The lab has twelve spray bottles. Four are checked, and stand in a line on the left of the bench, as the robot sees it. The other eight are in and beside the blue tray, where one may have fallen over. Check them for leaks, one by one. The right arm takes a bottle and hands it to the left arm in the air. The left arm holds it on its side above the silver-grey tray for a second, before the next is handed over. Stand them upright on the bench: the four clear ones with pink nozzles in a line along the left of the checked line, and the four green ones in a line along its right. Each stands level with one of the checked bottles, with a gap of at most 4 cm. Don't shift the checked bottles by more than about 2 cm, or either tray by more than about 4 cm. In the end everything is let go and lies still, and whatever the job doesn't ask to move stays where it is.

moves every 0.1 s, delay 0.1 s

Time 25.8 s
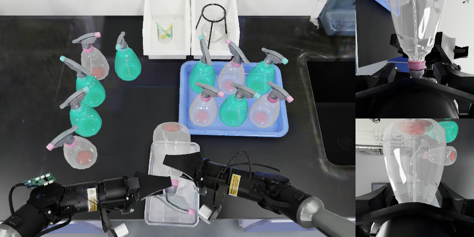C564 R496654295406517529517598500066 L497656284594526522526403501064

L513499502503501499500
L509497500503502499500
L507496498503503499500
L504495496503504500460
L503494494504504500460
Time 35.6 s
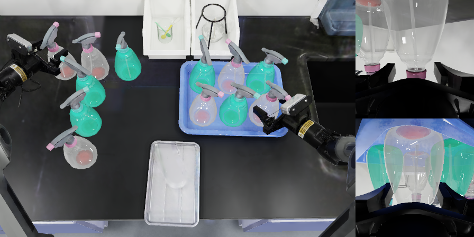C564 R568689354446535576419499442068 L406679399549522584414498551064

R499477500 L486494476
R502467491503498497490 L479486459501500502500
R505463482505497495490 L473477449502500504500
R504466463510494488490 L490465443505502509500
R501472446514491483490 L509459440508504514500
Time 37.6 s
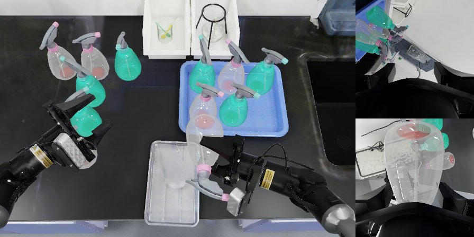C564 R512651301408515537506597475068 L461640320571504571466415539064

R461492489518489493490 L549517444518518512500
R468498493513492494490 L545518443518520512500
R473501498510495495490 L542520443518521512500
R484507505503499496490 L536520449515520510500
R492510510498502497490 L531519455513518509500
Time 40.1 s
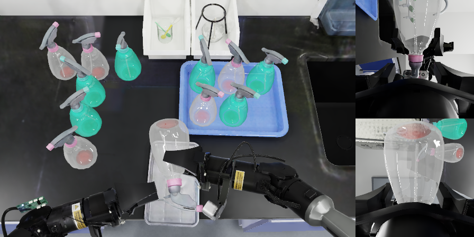C564 R496647294404516524518598503068 L493648279595500530500400499064

L525493510502498499500
L522492508503499498500
L517491505503500498500
L514488502504501497500
L510487499505502497500
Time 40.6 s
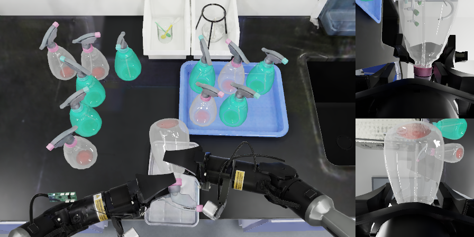C564 R496647295404516524518598502068 L500650284594503534502400503064

L508487497505502497500
L505486495505502497460
L504486495505503497460
L502489495504503498460
R499497498 L501495494503502500469
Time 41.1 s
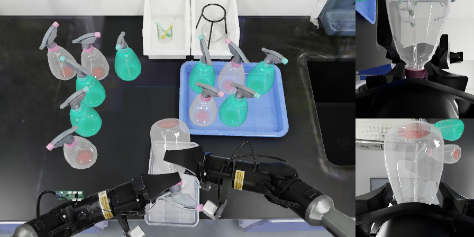C564 R497648295405518525519598502068 L502648285594499534499400501032

R499497498 L501496494503502500470
R499497498 L501496494503503501470
R499497498 L501496494503503501470
R499498498500499501519 L501497495
R499499499500500501519 L501497496
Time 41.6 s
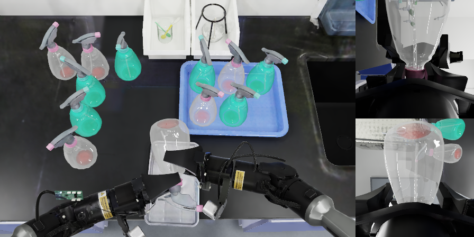C564 R497647295405517524518598503070 L502647284594500534500400500031

R499499500500500500516 L501498497
R501502502 L500495498
R501503503 L500495500
R501503503 L500495500
R501503502 L500495501
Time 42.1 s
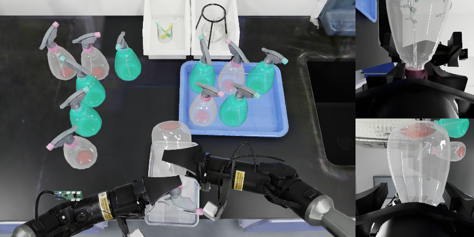C564 R496646294404516523516599502086 L503648283595501532502400498031

R514501499 L500495501
R527498495 L500496501
R545499493497503499500 L500497500
R555502490494503500500
R551512499484508502500
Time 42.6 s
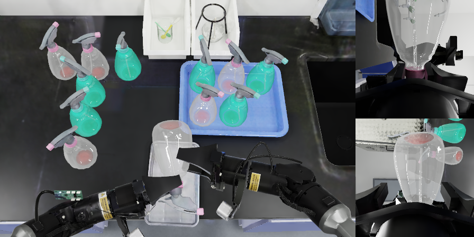C564 R506643294405515527516599504086 L503647283595500531501400498031

R542523508476513505500
R533530519470517507500
R529533526468519509500
R526534529467520511500
R526536531466520513500
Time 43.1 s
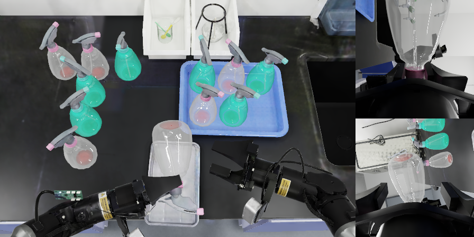C564 R522649299410517541505596472086 L503647283595500531501400498031

R527537532466520514500
R528538532466520514500
R528538531467520515500 L490495511497496497490
R528538530467519515500 L481491521494492495490
R529539529467519516500 L469484533490488492490
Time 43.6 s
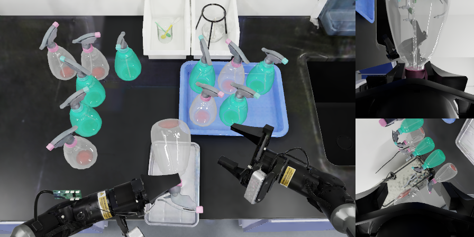C564 R531659310419520555480579442086 L501646285594499534499400500031

R529539528468519517500 L462481539488486490490
R529537529469519518500 L455478544486484488490
R529536530471518518500 L451474547486483487490
R529532534473517520500 L448473549486483487490
R529529537474517521500 L446475549485484487490
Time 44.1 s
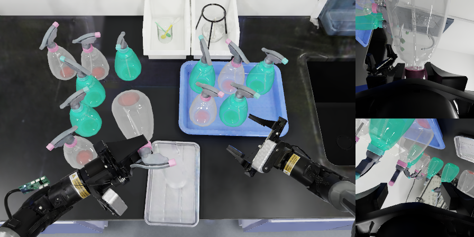C564 R543673323431528566447543427086 L484638304582493557482403514031

R526523537478515520500 L443478549485484486490
R523518534482513519500 L441480548484484486490
R518514527486510516500 L438485549483484486490
R514511521489507514500 L436489550482484486490
R507506511493503509500 L433497550481484485490
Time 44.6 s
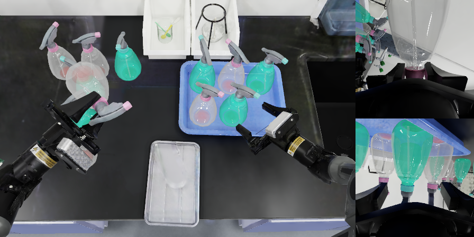C564 R554681339439531573425508434086 L461627323565492575460412525031

R502503502497501506500 L431503550480484483490
R499501497499499503500 L430515548478485481490
R498500495 L430524546477485480490
R497499495 L433535544477486479490
R497499495 L436540542477487478490
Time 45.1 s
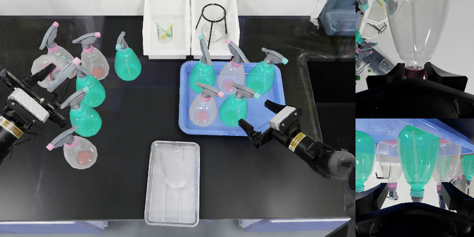C564 R556682342440531574422501437086 L435631341549502587436433538031

R496499495 L441545542478488477490
R496499495 L445547543479488477490
R497501495 L453550545481489477490
R498502496 L458551547482489478490
R499502497 L467548543485490480490
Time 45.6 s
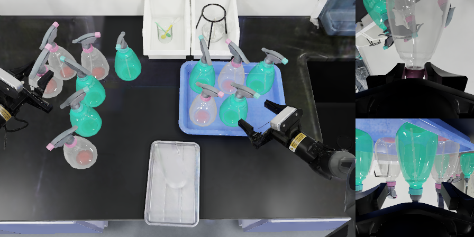C564 R555682341439530573423501436086 L415652358542515589415471545031

L474541539488490483490
L482530530492491487490
L490521524495493491490
L495507515499495496490
L497495508501497499490
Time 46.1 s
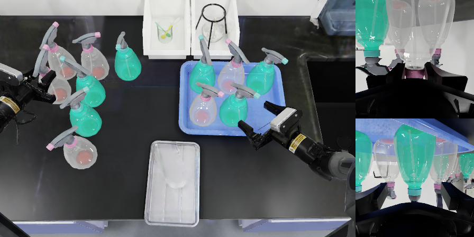C564 R555682340438530573424500436086 L407672371538523590408499539031

L497488504502498502490
L498484503503498503490
L498485502503498503490
L498486502503498503490
L499486501503499503490
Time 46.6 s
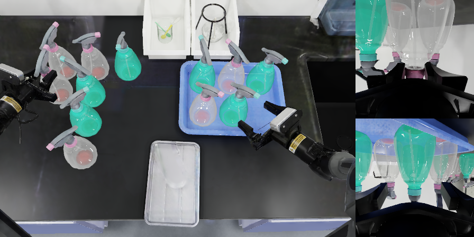C564 R555682340438530573424500436086 L407673372537523590407502537031

L499488501502499503490
L500492500
L500497500
hold
hold
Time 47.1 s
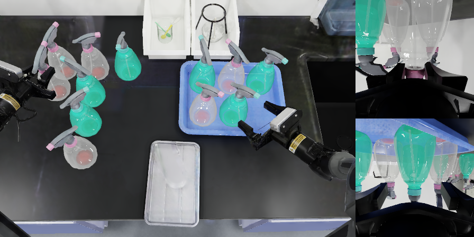C564 R555682340438530573424500435086 L407670373535522591407498536031

hold
R493502509 L499505500
R486505517 L499510500
R480507525 L498514500500500499490
R479507530 L498519499
R482506529 L499519498
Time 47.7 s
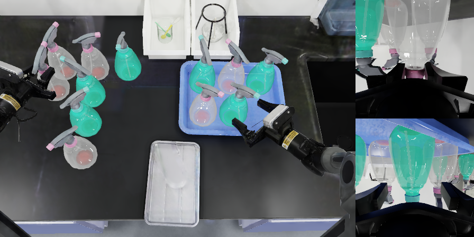C564 R549685345437530572425499434086 L406672373534522591407497536031

R484505527 L500517497
R488502522 L500513497
R490499518 L500511497
R493497513 L501508497500501497490
R495495511 L502507497500501497490
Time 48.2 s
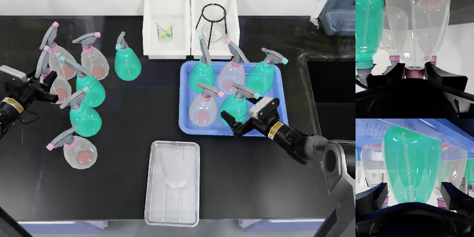C564 R544689352438531572424498435086 L406676373534522591407497536031

R497494508 L501506497
R498493507 L501505497
R499493506503500499460 L502504497500501498534
R499493506503500499460 L502504497500501498534
R499493505503500499460 L501503497500501498529
